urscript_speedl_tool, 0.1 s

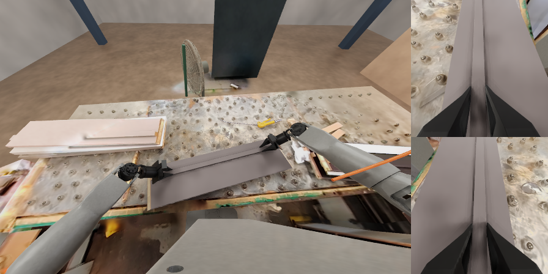R 362 657 333, -68 71 -18, -25 0 97, 27. L -200 660 185, 69 70 18, 25 0 -97, 27. Base. Camera 724, 0 84 54, 100 0 0

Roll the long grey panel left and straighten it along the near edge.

speedl(in_tool([0.023, -0.035, 0.023, -0.06, -0.01, 0.07]), a=5) # right
rq_move(208) # right
speedl(in_tool([-0.023, -0.024, -0.028, -0.06, 0.00, 0.08]), a=5) # left
rq_move(255) # left
set_base([0.000, 0.000, 0.00])
